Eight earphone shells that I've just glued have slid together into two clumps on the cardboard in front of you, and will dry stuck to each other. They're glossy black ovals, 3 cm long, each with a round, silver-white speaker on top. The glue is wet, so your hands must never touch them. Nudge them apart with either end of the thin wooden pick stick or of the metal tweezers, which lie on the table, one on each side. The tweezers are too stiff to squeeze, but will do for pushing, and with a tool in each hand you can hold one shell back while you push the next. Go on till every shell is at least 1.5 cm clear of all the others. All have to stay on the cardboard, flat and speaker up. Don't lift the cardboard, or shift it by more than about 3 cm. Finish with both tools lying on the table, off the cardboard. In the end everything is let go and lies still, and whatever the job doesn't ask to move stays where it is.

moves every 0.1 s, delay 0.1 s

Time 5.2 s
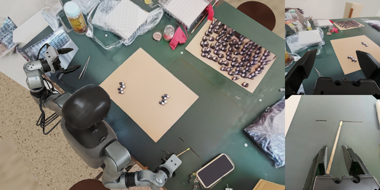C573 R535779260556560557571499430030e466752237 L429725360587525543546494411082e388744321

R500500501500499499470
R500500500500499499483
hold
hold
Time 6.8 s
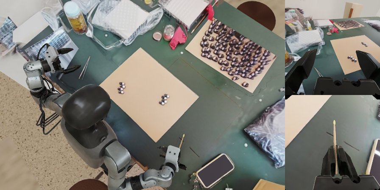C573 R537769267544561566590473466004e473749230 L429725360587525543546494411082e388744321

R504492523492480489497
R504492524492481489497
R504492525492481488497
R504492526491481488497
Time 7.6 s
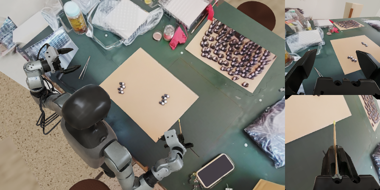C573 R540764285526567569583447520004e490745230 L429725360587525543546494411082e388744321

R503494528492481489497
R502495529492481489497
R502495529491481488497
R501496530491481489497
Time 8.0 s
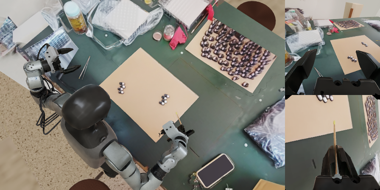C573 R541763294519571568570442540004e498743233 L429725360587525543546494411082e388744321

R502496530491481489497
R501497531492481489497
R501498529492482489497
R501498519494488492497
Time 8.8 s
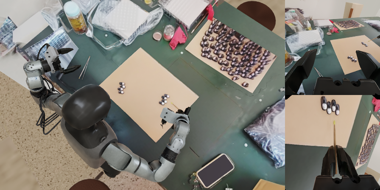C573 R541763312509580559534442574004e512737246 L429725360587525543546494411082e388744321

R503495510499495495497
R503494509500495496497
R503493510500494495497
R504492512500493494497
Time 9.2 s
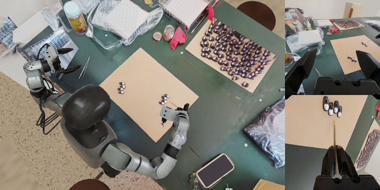C573 R541764314507582556526444579004e514736249 L429725360587525543546494411082e388744321

R504494512499493494497
R504494512499493495497
R504493510500495496497
R503493507501497497497
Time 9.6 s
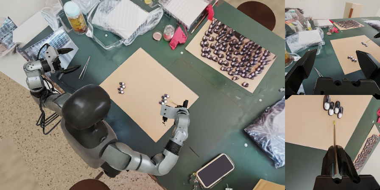C573 R541764317507584553517446583004e515735252 L429725360587525543546494411082e388744321

R503491506502499498497
R503489507503499498497
R503489507503500498497
R503490506503500498497
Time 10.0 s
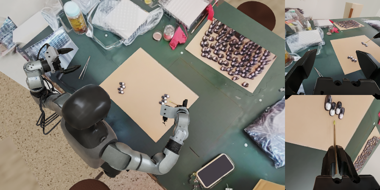C573 R541765317507585552515447584004e516735253 L429725360587525543546494411082e388744321

R503492504503500499497
R503493503
R502495502
R501498501
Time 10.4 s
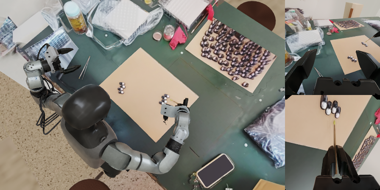C573 R541763319508584554514445582004e516734254 L429725360587525543546494411082e388744321

hold
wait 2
R500502501
R501504503
R501505503
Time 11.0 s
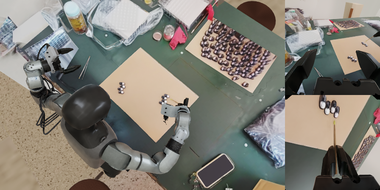C573 R542763319507583555515444582004e516734254 L429725360587525543546494411082e388744321

R500508504
R499509504
R499508504
R500508501
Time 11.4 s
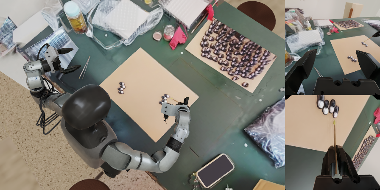C573 R542764320507583556515444581004e516735255 L429725360587525543546494411082e388744321

R500508500
R499508500
R498509500
R498508499
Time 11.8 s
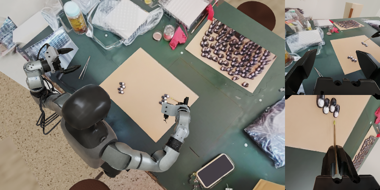C573 R542765321508583556515444581004e516735256 L429725360587525543546494411082e388744321

R498509498
R498509498
R499509498
R498510499
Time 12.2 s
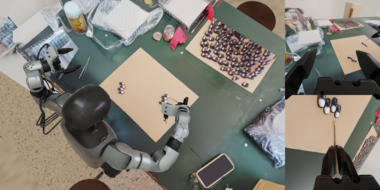C573 R542767321508582556514443581004e515735256 L429725360587525543546494411082e388744321

R498510498
R500500500500500500497
hold
hold
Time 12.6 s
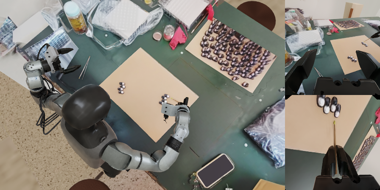C573 R543767321508582557514443581004e515735256 L429725360587525543546494411082e388744321

hold
hold
hold
R498500498
R497500496
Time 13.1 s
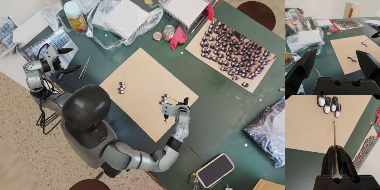C573 R543767321508582556514443581004e515735256 L429725360587525543546494411082e388744321

R494500498
R493501501
R492501503
R492502503
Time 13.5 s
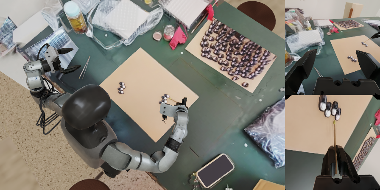C573 R540766321508582557514443581004e515736255 L429725360587525543546494411082e388744321

R492502503
R492502503
R493503501
R493504501
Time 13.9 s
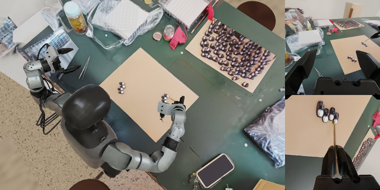C573 R538766322508582557514442581004e514737255 L429725360587525543546494411082e388744321

R493504502
R494504502
R496504500
R498504499
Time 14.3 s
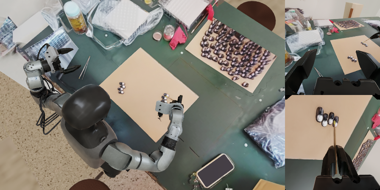C573 R536766323507582557514442580004e514738256 L429725360587525543546494411082e388744321

R498504499
R499504499
R499504499
R499503499
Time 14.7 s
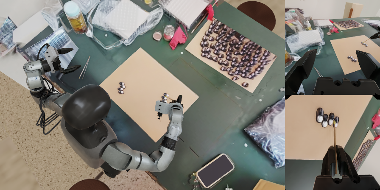C573 R536766323508582557514442581004e513738255 L429725360587525543546494411082e388744321

R499503499
R499503499
R499503499
R500503498
R500502498
R502502503
R504502507
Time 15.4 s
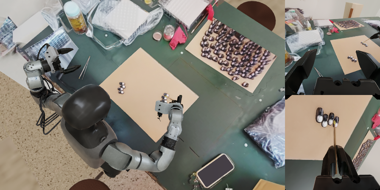C573 R536766324508582557514442580004e514738256 L429725360587525543546494411082e388744321

R506503511
R507499514
R507498515
R506498514
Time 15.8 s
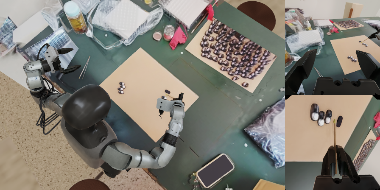C573 R538767327508583556515444581004e514737260 L429725360587525543546494411082e388744321

R506497514
R506497515
R507497516
R507497515
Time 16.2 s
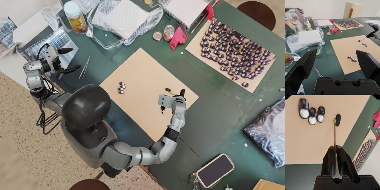C573 R540768331508583555515444582004e515736264 L429725360587525543546494411082e388744321

R503495506
R499494499
R497486495
R499479493
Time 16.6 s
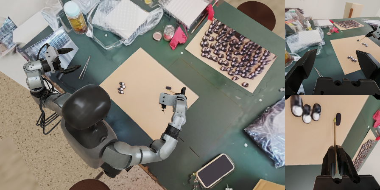C573 R540768332508583555514445582004e515735266 L429725360587525543546494411082e388744321

R501481483
R501487473504500500497
R501491466504500500497
R500489469504499499497
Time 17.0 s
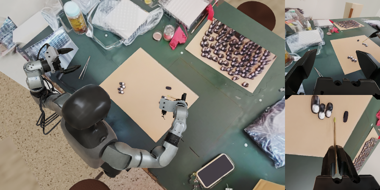C573 R540766325508584553515446583004e515736260 L429725360587525543546494411082e388744321

R500488483504498499497
R500493496504499499497
R501500503504499499497
R502503503503500499497
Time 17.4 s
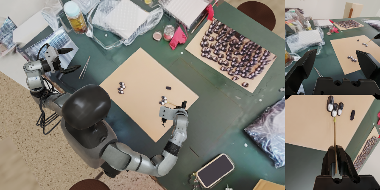C573 R540766316508583555515445582004e514736251 L429725360587525543546494411082e388744321

R503502502
R497500503
R493498505
R490496507
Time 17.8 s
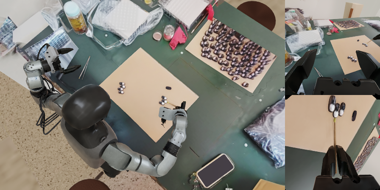C573 R540768316508583555514444582004e514737251 L429725360587525543546494411082e388744321

R490496506
R491496505
R493496505
R494496505
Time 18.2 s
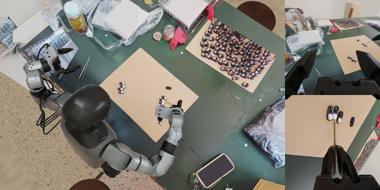C573 R536768318508583556514444582004e512739251 L429725360587525543546494411082e388744321

R495496504
R494496504
R494496505
R496497504
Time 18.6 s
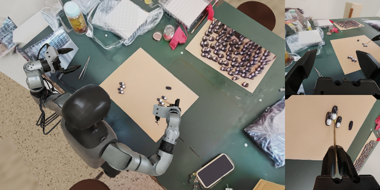C573 R533768320508583556514444582004e512740252 L429725360587525543546494411082e388744321

R499497502
R501496501
R501496502
R501496501
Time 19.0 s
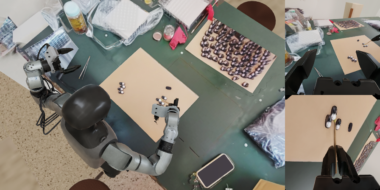C573 R532768320508583556514444582004e511740252 L429725360587525543546494411082e388744321

R501496502
R501496502
R502497501
R501498501
R501498501
R501498501
hold
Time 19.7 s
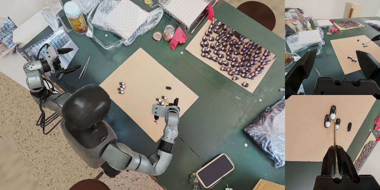C573 R532767320508582556514443581004e511740252 L429725360587525543546494411082e388744321

hold
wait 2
R503501499
R506502499
R508503498
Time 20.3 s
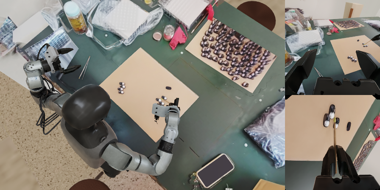C573 R533767320509582556514443581004e512740252 L429725360587525543546494411082e388744321

R507504499
R505503503
R503502509
R503502511
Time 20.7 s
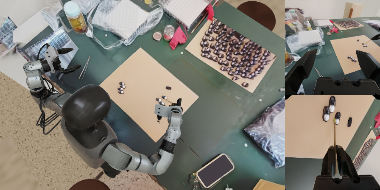C573 R536767321510582557514442581004e512739253 L429725360587525543546494411082e388744321

R503504510
R496505495
R489506484
R487505482
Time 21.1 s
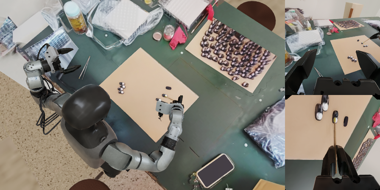C573 R536768322509582557514442580004e513739255 L429725360587525543546494411082e388744321

R490501489
R491501492
R493501490
R494501488
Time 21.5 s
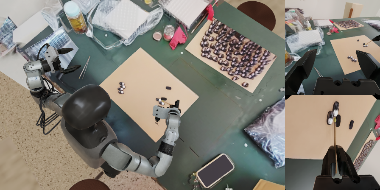C573 R533768318509582557513443581004e511740250 L429725360587525543546494411082e388744321

R495501488
R495501490
R495501491
R495501491
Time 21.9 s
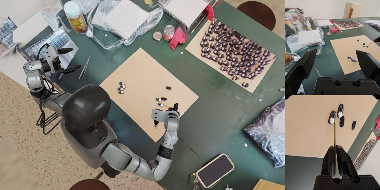C573 R532768315509582557513443581004e510740246 L429725360587525543546494411082e388744321

R495502491
R496502491
R496501493
R497501496
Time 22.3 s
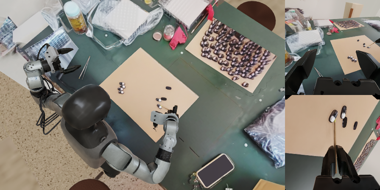C573 R531768312509582557513443581004e509740244 L429725360587525543546494411082e388744321

R498502498
R499503498
R499503498
R498503498
R498503498
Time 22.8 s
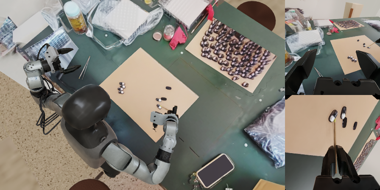C573 R530768312509582557513442581004e509740243 L429725360587525543546494411082e388744321

R499502499
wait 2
R500501502
R500501505
R497501502
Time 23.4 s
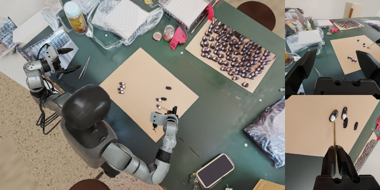C573 R530768312508582557514443581004e508740243 L429725360587525543546494411082e388744321

R494501497
R491500494
R490500493
R497498498
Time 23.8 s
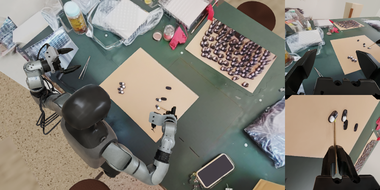C573 R528768311508582557515443581004e508741243 L429725360587525543546494411082e388744321

R504496503
R508489506
R507484507
R509489510
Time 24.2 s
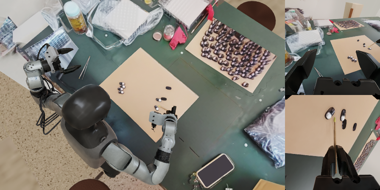C573 R529766312508582556514443581004e509740244 L429725360587525543546494411082e388744321

R512496512
R512502511
R509503510
R506502507
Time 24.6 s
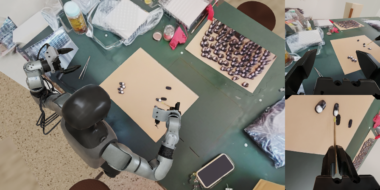C573 R533764315509582556515443581004e511739247 L429725360587525543546494411082e388744321

R503504505
R501506503e502497500
R501507502e501498499
R500506502
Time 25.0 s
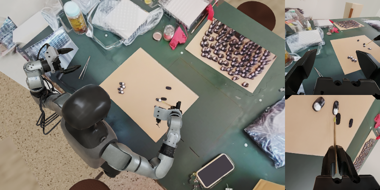C573 R534766316508582556515443581004e512738249 L429725360587525543546494411082e388744321

R500505502
R500506501
R501504501
R501502501
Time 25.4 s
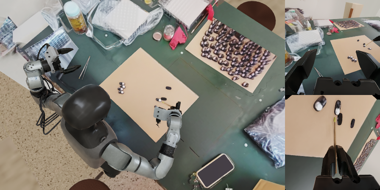C573 R534768316508582556515443581004e512738248 L429725360587525543546494411082e388744321

hold
hold
hold
R501499503
R503499506
